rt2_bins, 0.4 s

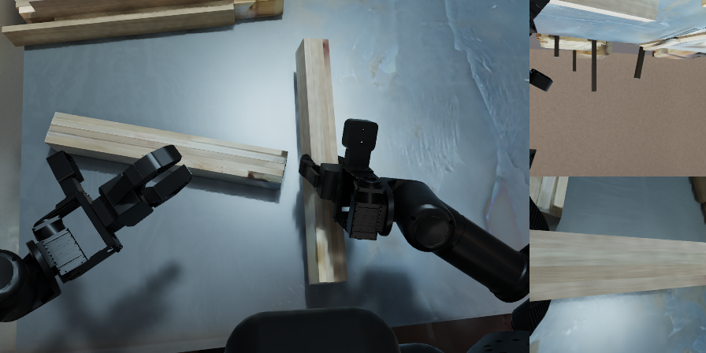R 416 -117 89, 59 14 -80, -8 -97 -23, 54. L 387 114 298, 50 -87 0, 0 0 100, 94. Camera 145 28 1012, 26 -3 -96, -12 -99 0

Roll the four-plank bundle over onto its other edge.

0 127 116 115 101 129 127 221 128 128 128 128 128 128 1
